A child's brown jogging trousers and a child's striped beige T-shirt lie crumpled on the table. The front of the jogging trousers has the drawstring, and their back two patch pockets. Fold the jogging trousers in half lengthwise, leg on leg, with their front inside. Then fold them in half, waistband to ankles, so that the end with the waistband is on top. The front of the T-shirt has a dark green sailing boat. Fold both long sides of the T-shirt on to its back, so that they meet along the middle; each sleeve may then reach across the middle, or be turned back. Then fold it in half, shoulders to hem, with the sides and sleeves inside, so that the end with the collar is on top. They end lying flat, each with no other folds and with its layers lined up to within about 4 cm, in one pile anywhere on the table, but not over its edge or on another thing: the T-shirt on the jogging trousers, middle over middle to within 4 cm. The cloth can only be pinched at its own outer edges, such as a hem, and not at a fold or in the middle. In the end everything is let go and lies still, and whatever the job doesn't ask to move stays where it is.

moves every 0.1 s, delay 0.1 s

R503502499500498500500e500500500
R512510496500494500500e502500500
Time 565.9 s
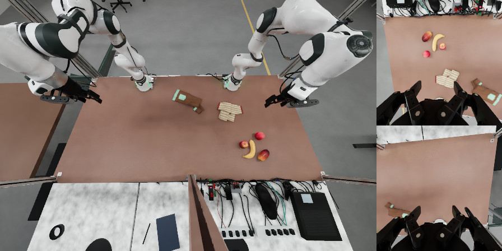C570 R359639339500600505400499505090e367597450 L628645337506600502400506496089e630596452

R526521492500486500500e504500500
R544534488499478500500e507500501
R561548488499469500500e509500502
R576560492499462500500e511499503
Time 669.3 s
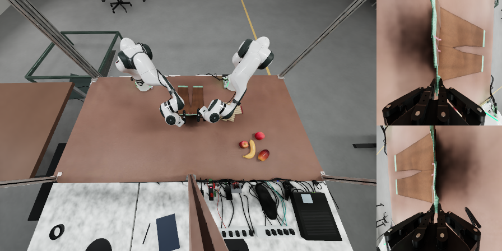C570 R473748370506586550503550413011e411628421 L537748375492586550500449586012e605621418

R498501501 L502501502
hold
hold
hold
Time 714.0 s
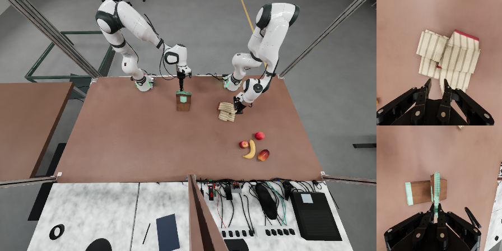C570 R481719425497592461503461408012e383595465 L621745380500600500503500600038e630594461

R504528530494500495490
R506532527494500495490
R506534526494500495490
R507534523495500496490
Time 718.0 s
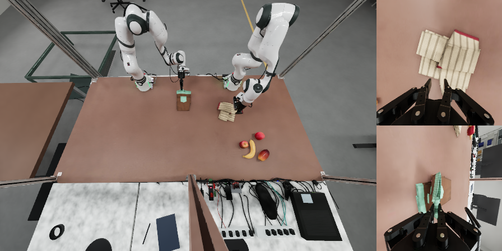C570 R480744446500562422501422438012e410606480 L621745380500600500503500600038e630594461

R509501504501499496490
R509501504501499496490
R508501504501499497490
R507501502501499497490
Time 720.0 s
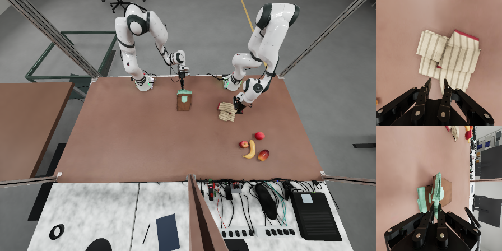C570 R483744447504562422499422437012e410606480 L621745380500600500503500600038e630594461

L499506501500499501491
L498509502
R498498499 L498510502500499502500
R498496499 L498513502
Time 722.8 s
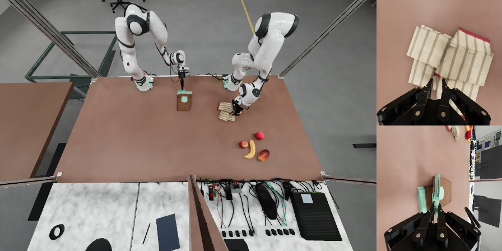C570 R483744447504562422499422438012e410606480 L619760382491600500496499600028e628598446

L498505501
L498505501
L499505502
L500504502
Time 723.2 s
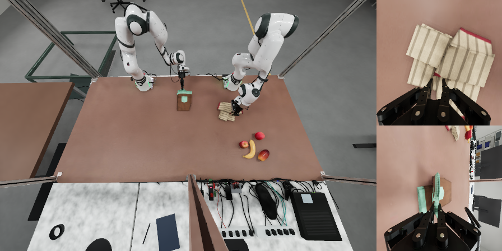C570 R483744447504562422499422438012e410606480 L619760381491600500497500600028e628598445

L501503502
L500500500
hold
hold
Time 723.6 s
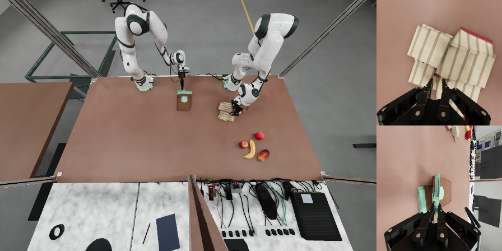C570 R483744447504562422499422438012e410606480 L619760381491600500497500600028e627598445

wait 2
L501498501
L502497502
L502497502
L502497502
L502497502
L502497502
L502497502
L502497502
L502497502
L502497502
L502497502
L501497502
L501497502
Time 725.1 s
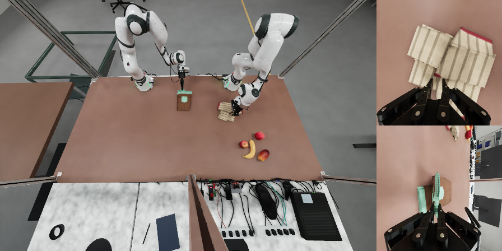C570 R483744447504562422499422438012e410606480 L619760381491600500497500600028e628598445

L500497502
L499497502
L499497502
L499498501
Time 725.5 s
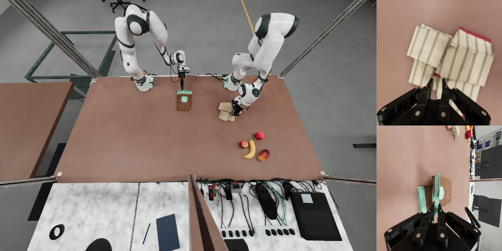C570 R483744447504562422499422438012e410606480 L619760382491600500497500600028e628598446

hold
hold
hold
R500501500500500500526 L499500500500500500472
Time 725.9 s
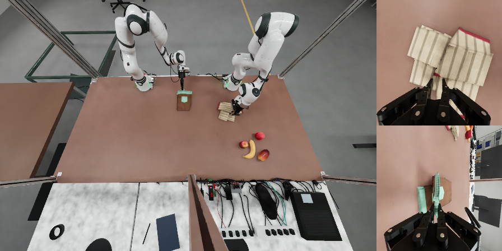C570 R483744447504562422499422437012e410606480 L619760382491600500497500600028e628598447

R500501500500500500526 L499501500500500500472
R500501500500500500526 L499501500500500500473
R500500500500500500514 L499501500500500500489
L499500500500500500489
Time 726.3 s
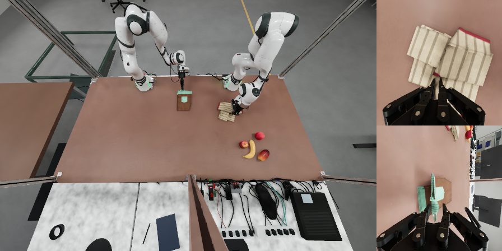C570 R483744447504563422499422437038e410606480 L619760382491600500497500600012e628598447

L499500500500500500489
hold
hold
hold
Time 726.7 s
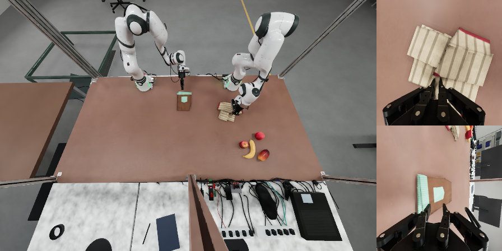C570 R483744447504563422499422437038e410606480 L619760382491600500497500600012e628598447

hold
hold
hold
hold
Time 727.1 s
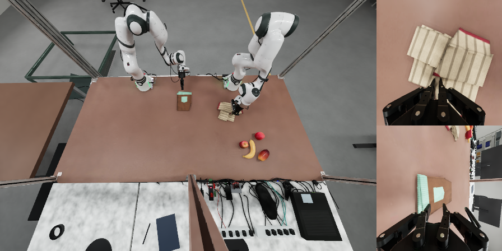C570 R483744447504563422499422437038e410606480 L619760382491600500497500600012e628598447

hold
hold
R499499499501500500512 L500498499
R499497498502500500512 L500496499
R497492494504500500510 L500490499499501500490
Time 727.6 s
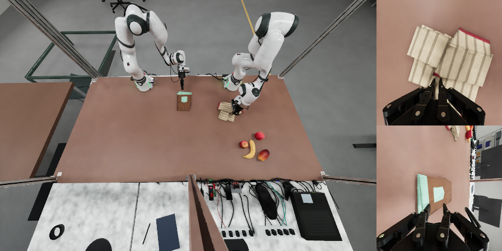C570 R483744447504563422499422437045e410606479 L619759382491600500497500600012e628598447

R495487491506500500500 L500485500
R491480486509499499500 L500477500499502501490
R488474482511499498500 L500471501
R484468478513499498500 L499464501499504501490
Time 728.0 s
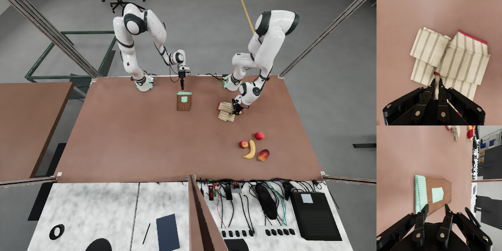C570 R483741445504567425499425433050e406604477 L619756382491600500498500600012e629597451

R481463476515499497500 L498459502498505500490
R479460475516499497500 L496454501498507500490
R478459474517498496500 L495451501497508500490
R478459474517498496500 L493450501497510500490
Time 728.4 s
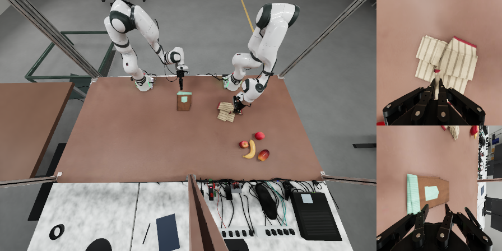C570 R481732437506577436499436423050e392598470 L617745382490600500503500600012e631594463

R478459475517498496500 L490450500497511500490
R479460475517498496500 L486451499497514500490
R480461476516498496500 L482452497496516500490
R481461476516498496500 L480452495496518499490
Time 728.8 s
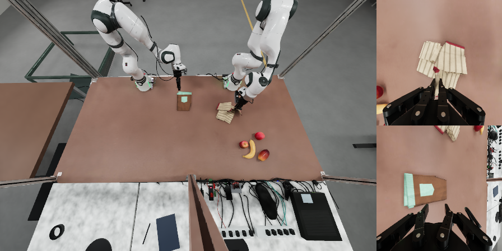C570 R476720429509587451499451413050e373594464 L614731383490599499513502599012e633594478

R482461476515498496500 L480451493496518499490
R483461475515498496500 L480451492497519499490
R482461475515498496500 L479450491497519499490
R481461474513499496500 L479450491497519499490
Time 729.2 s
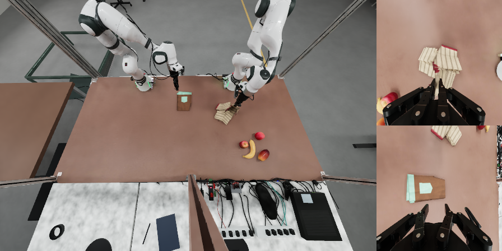C570 R472709422514594468499468405050e358595460 L608718383490599498528505596012e635595489

R482459473511499495500 L479450491497519499490
R484457472509499493500 L479451491496519499490
R484456472509499492500 L479451491496519498490
R484456472507499491500 L478451491497519498490
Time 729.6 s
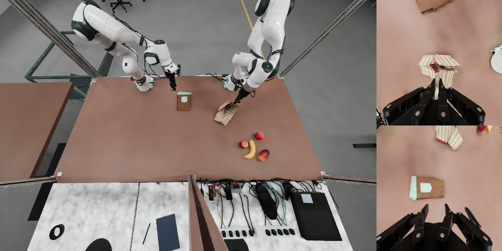C570 R469699414520596481500481402050e345598456 L603705383490599497544507590012e638597494

R483455472506499489500 L477450492497519498490
R483455472504499488500 L476450491497519499490
R482455472504499488500e460518504 L475451491497519499490
R482455472504499487500e462519505 L474453491497519498490
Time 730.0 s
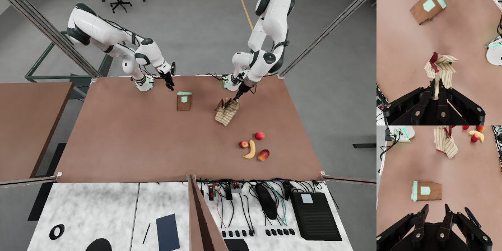C570 R466687406533594488500488401050e334603454 L597692383490599497558509581012e640597497

R482455471503499487500 L473453491497519498490
R482456470503499487500 L470454491497519498490
R482456471503499487500 L469455490497519498490
R482455472503499487500 L467456490498519498490
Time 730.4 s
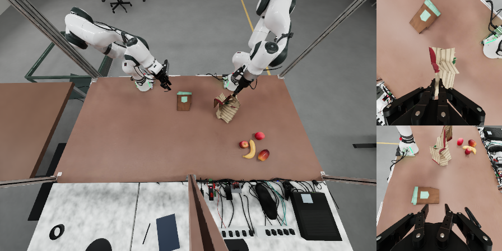C570 R462675398546588493500492400050e324609454 L590679383490599495570510571012e641598497

R482455473504499487500 L466458489498518498490
R483455474504499487500 L464459488498518498490
R484455475504499487500 L463461486499519497490
R486458478503499488500 L461462484499519497490
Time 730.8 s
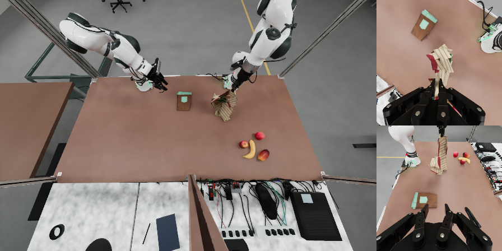C570 R458664389559581497500496400050e316615452 L582666384490599493580512559012e642598496

R488460481503498489500 L460463483500519497490
R490466485503498491500e490512493 L459463482500519497490
R492470487503498493500e493509494 L458463482500519497490
R493476490502499496500 L457463482499519497490
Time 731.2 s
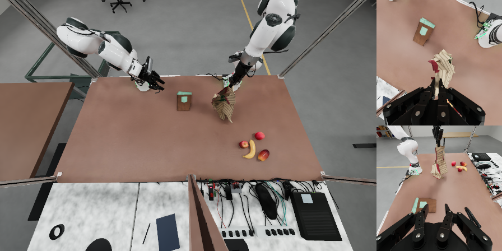C570 R455655383568573500501499400050e312620450 L574655384490599493588512546012e641596492

R495480493501499497500 L456464482499519497490
R497485496 L454466483499518497490
R497488498 L452468483500518497490
R497489499 L449471483500517497490
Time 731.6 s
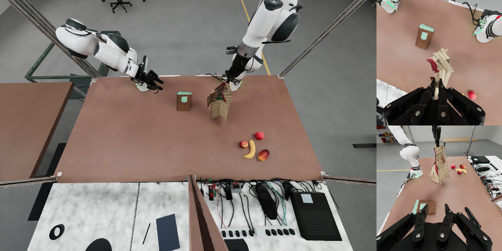C570 R454652381570571501502500400050e311621449 L565643383491599492594512533012e638595486

R497490500 L447473482500517497490
R497490500 L445477482500516497490
R496490500 L443479482500516498490
R497490500 L443483483501515498490
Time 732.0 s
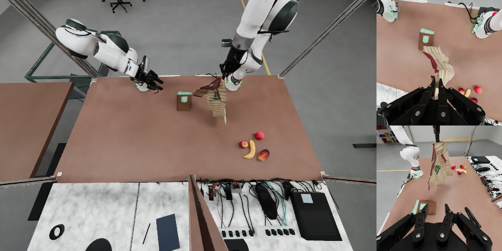C570 R454652380571571502502500400050e311621449 L555634382491599492597510521012e633594479

R498493501 L447486483501514498490
R499496501 L455491484501511498490
R500499501 L460494484501510499490
L464496485501509499490
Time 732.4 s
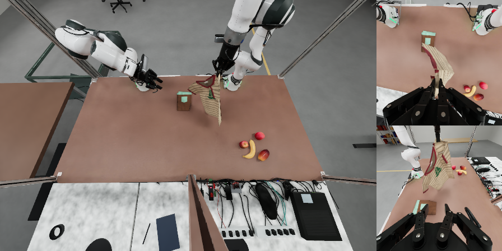C570 R453649380571570502503501400050e310621449 L544629381492599492599509513012e627594471

L467496486501509499490
L471498487501508499490
L473499487501508499490
L474501488501508499490
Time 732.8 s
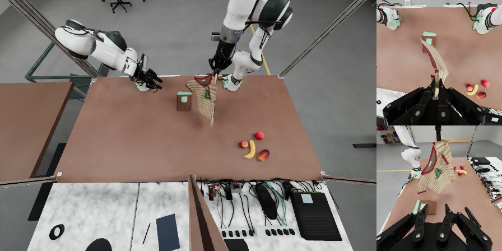C570 R453649381571570502503500400050e310621449 L539627381492599492599509510012e624594467

L474501488501508499490
L474502488501507500490
L475502488501507500490
L476503488501507500490
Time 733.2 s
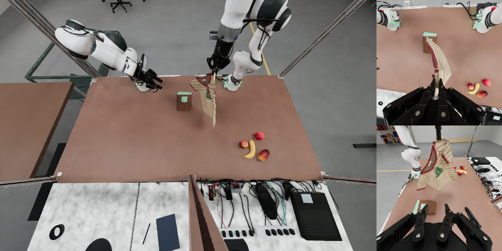C570 R453649381571570502503500400050e310621449 L537626380492599492599508508012e622594465

L478504489501507499490
L480504489501506499490
L481505489501506500490
L482505489501506500490
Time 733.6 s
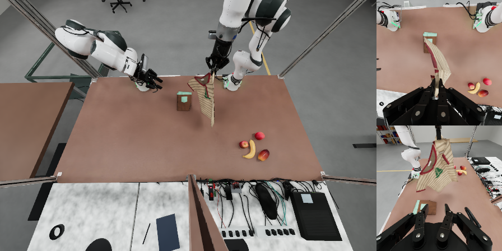C570 R453649381571570502503501400050e310621449 L535625380493599491599508507012e621595463

L483506489502506500490
L483506489502506500490
L484506489502504500490
L487505491501503500490
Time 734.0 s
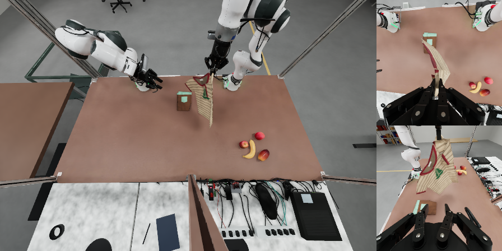C570 R453649381571570502503501400050e310621449 L533625379492599492600508504012e620595462

L492504493
L498501497
L502499499
L504497501
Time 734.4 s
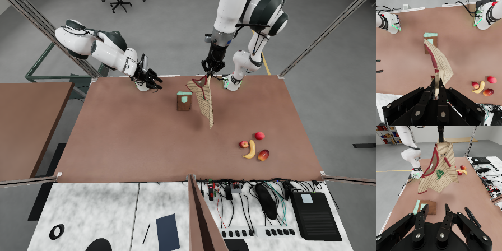C570 R453649381571570503503501400050e310621449 L530627377492599493600508501012e617596458

L504498502
L504500502
L503501502
L503501502
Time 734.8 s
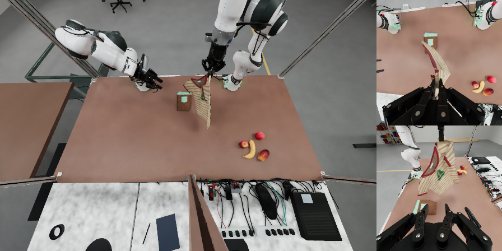C570 R453649381571571502503501400050e310621449 L530626377492599493600508502012e617596458

L503501502
L503501502
L503501502
L503502502
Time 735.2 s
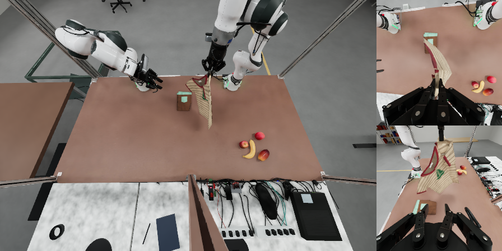C570 R453650381571571502503501400050e310621449 L530626377492599493600508502012e617596458

L502502502
L502502502
hold
hold
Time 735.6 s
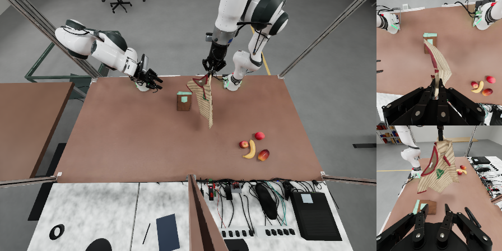C570 R453650380571571502503501400050e311621449 L531626378493599493600507502012e617596459

hold
L498500498
L498500498
L498500498
